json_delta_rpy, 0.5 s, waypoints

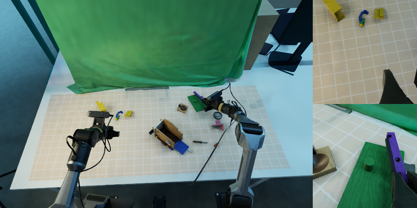R 569 -261 41, 70 53 -48, 60 -80 -2, 11. L 277 258 252, 54 -7 -84, -14 -99 0, 31. Camera -112 33 1027, 56 0 -83, -2 -100 -2

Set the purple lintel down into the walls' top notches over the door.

{"right": {"position": {"x": -0.8, "y": 14.1, "z": 46.0}, "rotation": {"roll": -3.4, "pitch": -2.9, "yaw": 1.9}, "grip": 0.00}, "left": {"position": {"x": 0.0, "y": -0.1, "z": -0.1}, "grip": 0.32}}
